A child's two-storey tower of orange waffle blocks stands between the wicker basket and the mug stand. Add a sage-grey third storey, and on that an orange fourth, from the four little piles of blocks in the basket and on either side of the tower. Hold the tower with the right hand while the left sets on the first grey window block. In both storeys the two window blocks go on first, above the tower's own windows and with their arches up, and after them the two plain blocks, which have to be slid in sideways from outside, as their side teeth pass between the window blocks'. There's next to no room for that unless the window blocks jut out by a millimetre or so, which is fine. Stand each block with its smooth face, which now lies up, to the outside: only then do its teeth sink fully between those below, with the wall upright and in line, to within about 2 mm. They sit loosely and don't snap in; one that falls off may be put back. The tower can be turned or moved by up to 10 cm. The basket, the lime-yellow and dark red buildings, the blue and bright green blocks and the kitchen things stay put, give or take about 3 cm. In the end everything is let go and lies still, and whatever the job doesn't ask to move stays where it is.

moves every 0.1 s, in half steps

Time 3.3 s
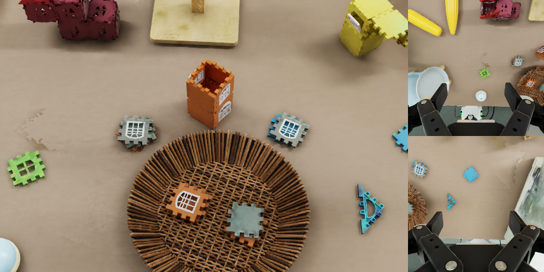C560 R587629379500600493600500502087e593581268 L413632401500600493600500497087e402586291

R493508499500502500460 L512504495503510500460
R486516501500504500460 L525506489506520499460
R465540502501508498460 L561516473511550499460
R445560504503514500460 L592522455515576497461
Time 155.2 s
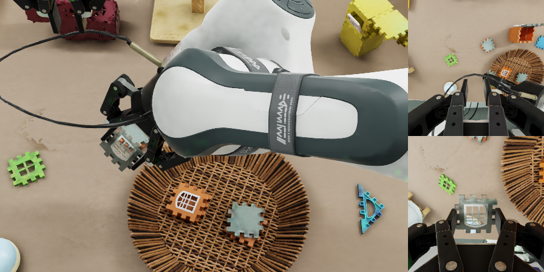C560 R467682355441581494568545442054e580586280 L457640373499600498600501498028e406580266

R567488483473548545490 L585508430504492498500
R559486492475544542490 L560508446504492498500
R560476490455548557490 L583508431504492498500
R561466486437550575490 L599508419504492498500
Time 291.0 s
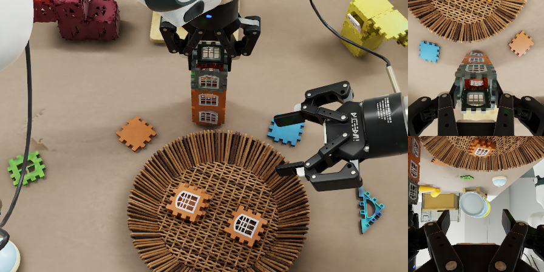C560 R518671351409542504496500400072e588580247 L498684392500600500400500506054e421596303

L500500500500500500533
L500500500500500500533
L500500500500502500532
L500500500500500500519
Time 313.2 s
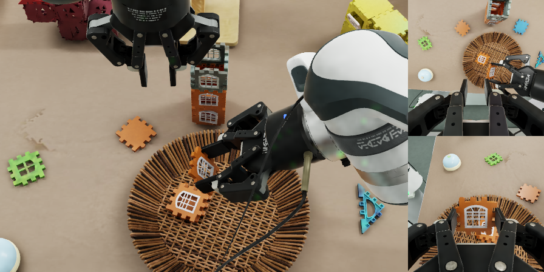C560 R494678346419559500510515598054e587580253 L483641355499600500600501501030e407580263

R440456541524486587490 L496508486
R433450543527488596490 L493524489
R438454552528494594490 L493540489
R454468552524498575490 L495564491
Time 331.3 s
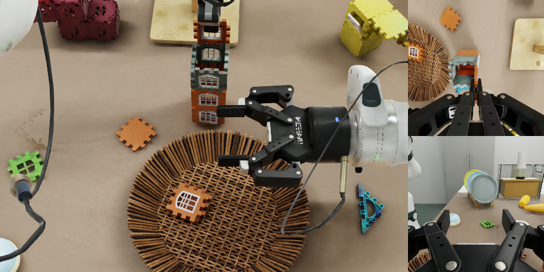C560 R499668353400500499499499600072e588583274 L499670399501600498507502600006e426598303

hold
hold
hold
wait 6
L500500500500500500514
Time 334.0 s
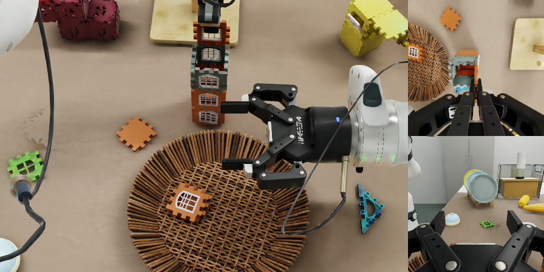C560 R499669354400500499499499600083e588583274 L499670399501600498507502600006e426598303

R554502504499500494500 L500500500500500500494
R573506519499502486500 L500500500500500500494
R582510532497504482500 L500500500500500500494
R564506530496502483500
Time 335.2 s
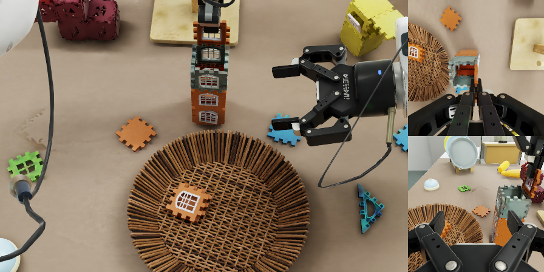C560 R517676374404528507506497600083e591583276 L499670399501600498507502600006e426598303

R484546585493500481500
R481548588493500484500
R481548588493500486500
R484542572492500491500
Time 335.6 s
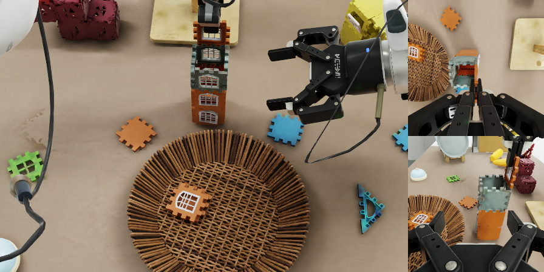C560 R517679384407535508508497600083e590586283 L499670399501600498507502600006e426598303

R480538559492498494500
R476538548493498496500
R464536537493498496500
R457536529494498495500
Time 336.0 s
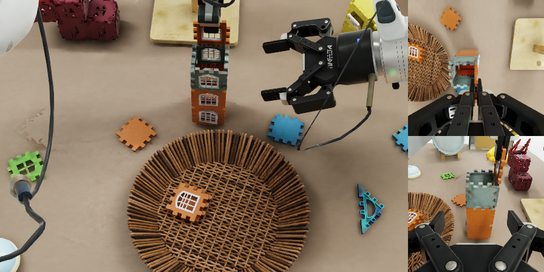C560 R515682389407536508507497600083e589588288 L499670399501600498507502600006e426598303

R458532522493498496500
R459528518494498498500
R465526517494500498500
R469526518
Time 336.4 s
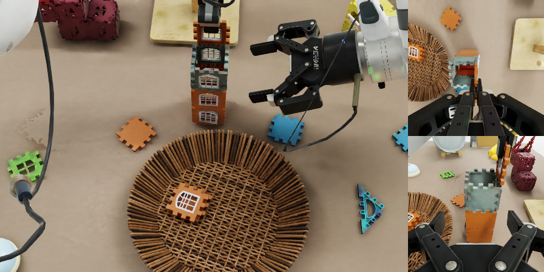C560 R511684389407537506506497600083e588589290 L499670399501600498507502600006e426598303

R469524518
R469522518494502501500
R469520518494502501500
R471520520494502501500
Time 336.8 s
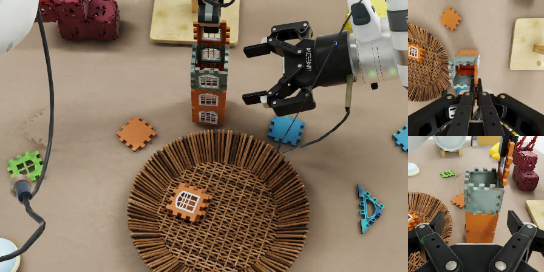C560 R509686389408538506505497600083e587590291 L499670399501600498507502600006e426598303

R475520521494504501500
R479518519494504501500
R482516519494504501500
R483514517494502501500
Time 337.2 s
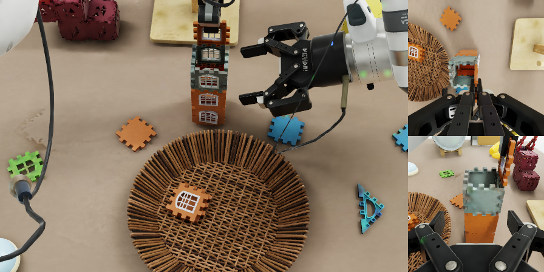C560 R508686390408538506506497600083e586590292 L499670399501600498507502600006e426598303

R485514518494502501500
R484514516494502501500
R486514514
R491512511
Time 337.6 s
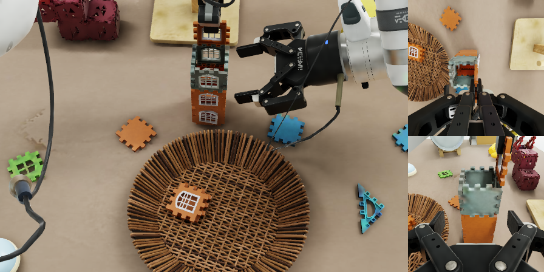C560 R506687391408538506506499600083e586591293 L499670399501600498507502600006e426598303

R496506507
R502500504
R504496501
R504496498
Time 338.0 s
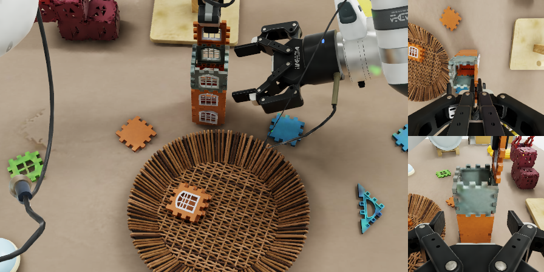C560 R505688392408538506507500600083e585592295 L499670399501600498507502600006e426598303

R503496497
R501496496
R501496496
R501496496
R501496496
R501496496
R501496496
R501496496
R501498496
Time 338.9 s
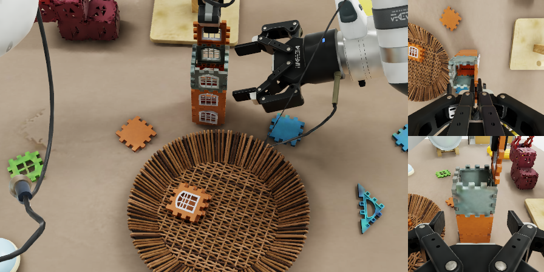C560 R505688392408538506507500600084e585592295 L499670399501600498507502600006e426598303

R502498494
R502500494
R502500494
R502502494
R501500496
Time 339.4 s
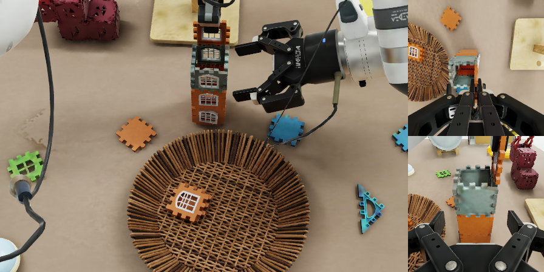C560 R506688392408538506507500600084e585592294 L499670399501600498507502600006e426598303

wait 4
R496500499
R493500499
R482500500
R472500503
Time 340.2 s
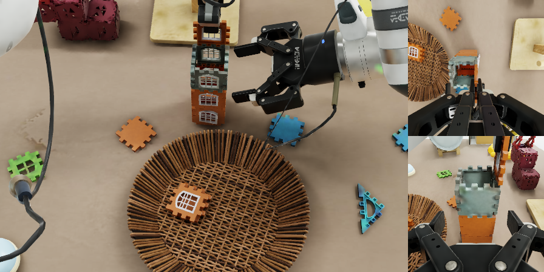C560 R505688391408538506506500600084e585592294 L499670399501600498507502600006e426598303

R465500505
R462500508
R469502513
R472502518
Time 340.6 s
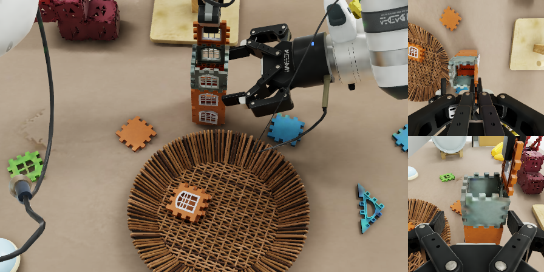C560 R501687390407537504505500600084e584592294 L499670399501600498507502600006e426598303

R474504522
R472506524
R472508524501504498488
R472510524501504498488
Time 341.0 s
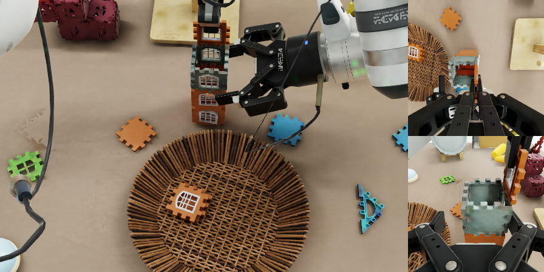C560 R498686389407537504505500600078e583592294 L499670399501600498507502600006e426598303

R477512525501504498488
R480514525
R482514524
R484514526
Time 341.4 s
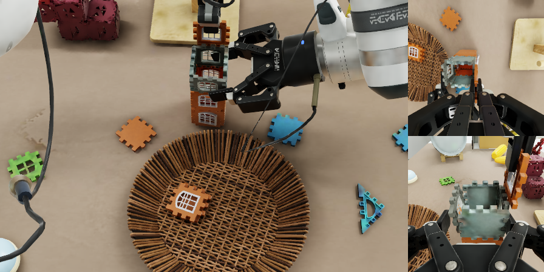C560 R497686389407537504505500600071e583592294 L499670399501600498507502600006e426598303

R485514524
R487514525
R487514525
R488512521
R492510516
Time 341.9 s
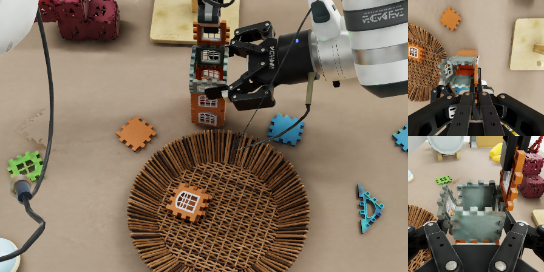C560 R495687392407537506506500600071e582593295 L499670399501600498507502600006e426598303

R497506510
R502500504
R504498501
R504496498
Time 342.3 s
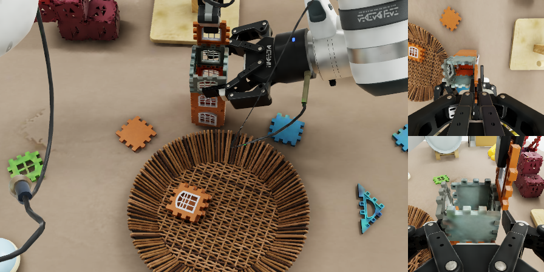C560 R495688393407537506506500600071e582594297 L499670399501600498507502600006e426598303

R505496497
R505496497
R504496495
R504496495
R502496494
R502496494
R501496493
R501496493
R502496494
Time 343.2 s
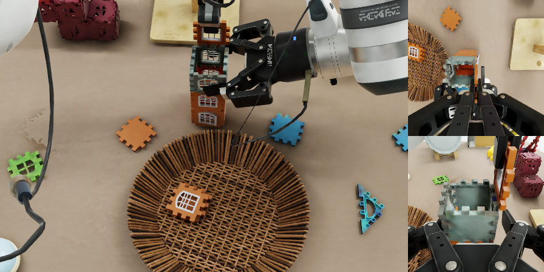C560 R495688393407537506507500600071e582594296 L499670399501600498507502600006e426598303

R502496494
R502496494
R502496494500500500495
R502496494500500500495
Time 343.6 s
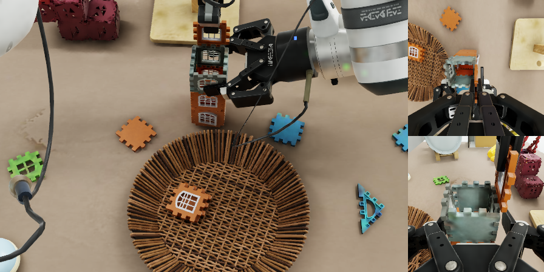C560 R495687393407537506507499600069e582593296 L499670399501600498507502600006e426598303

R501498496500500500495
hold
hold
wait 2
R500500500500500500494
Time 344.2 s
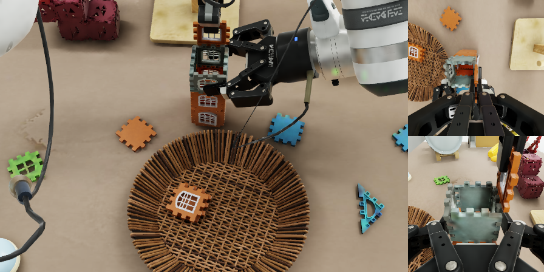C560 R495687392407537506507499600066e582593295 L499670399501600498507502600006e426598303

R500500500500500500494
R500500500500500500494
hold
hold
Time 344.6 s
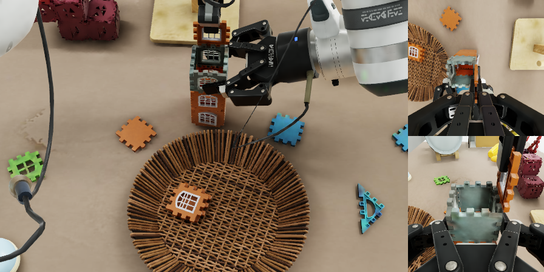C560 R495687392407537506507499600060e582593295 L499670399501600498507502600006e426598303

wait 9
R500500500500500500493
R500500500500500500493
R500500500500500500493
hold
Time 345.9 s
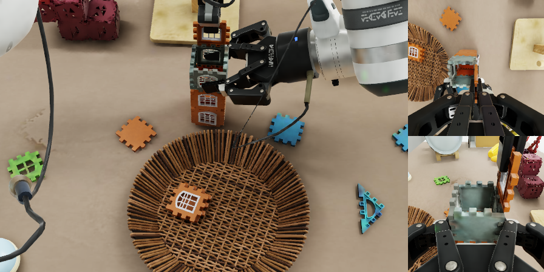C560 R495687392407537506507499600055e582593295 L499670399501600498507502600006e426598303

hold
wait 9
R500500500500500500505
R500500500500500500505
R500500500500500500505
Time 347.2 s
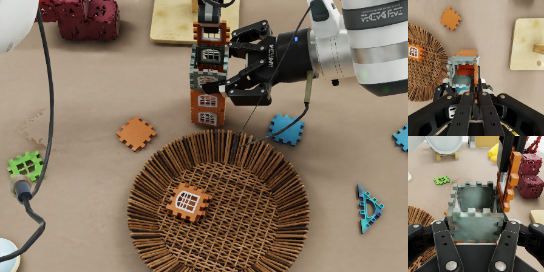C560 R495687392407537506507499600059e582593295 L499670399501600498507502600006e426598303

hold
hold
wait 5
R500500500500500500528
R500500500500500500528
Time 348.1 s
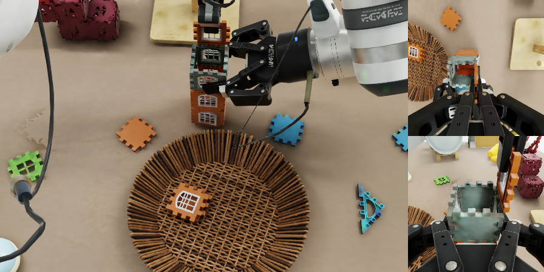C560 R495687392407537506507499600066e582593295 L499670399501600498507502600006e426598303

R500500500500500500527
R500500500500500500515
hold
hold
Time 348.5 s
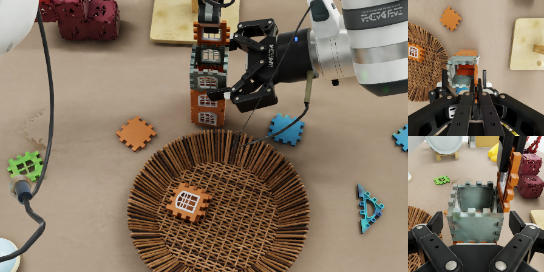C560 R496687392407537506507499600087e583593295 L499670399501600498507502600006e426598303

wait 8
R507498501
R513494500
R533486498
R549480497
R569472492
R581466487
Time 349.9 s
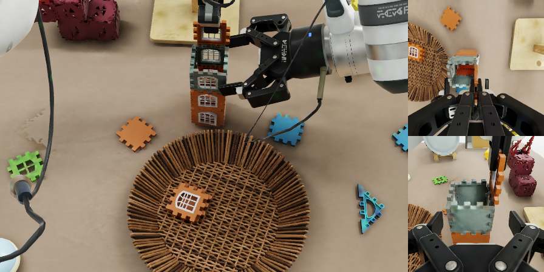C560 R502684394407537508509499600087e584591293 L499670399501600498507502600006e426598303

R588464482
R588464479
R574468471
R560474462497494497500
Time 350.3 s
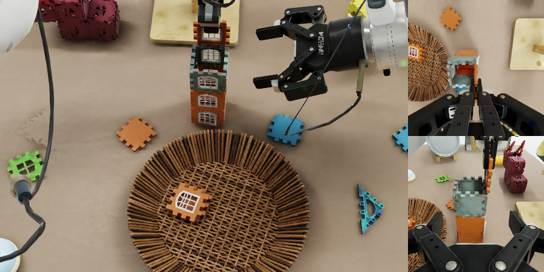C560 R514679393407537509509498600087e588588289 L499670399501600498507502600006e426598303

R539478441497494497500
R524482421497494497500
R514482402
R511480390
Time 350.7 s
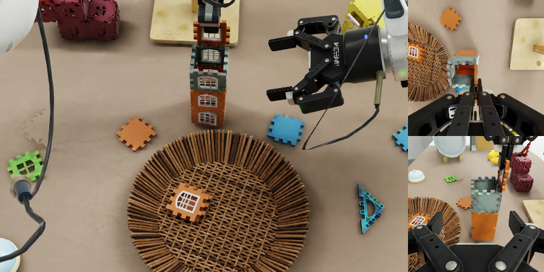C560 R517677384407537508508500600087e590585281 L499670399501600498507502600006e426598303

R508482406
R507480404501496498485
R503478403501498498485
R501482415502498501485
